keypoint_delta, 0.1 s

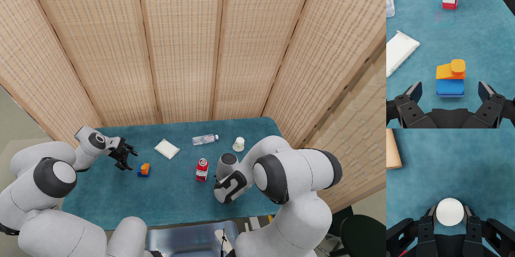R 167 1065 451, 1 100 0, 9 0 -100, 39. L -330 959 566, 64 77 -5, -8 0 -100, 85. Camera 1083, 0 76 65, 100 -1 0

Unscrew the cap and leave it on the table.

R499502501496500522500500477 L500500500500500496500500504
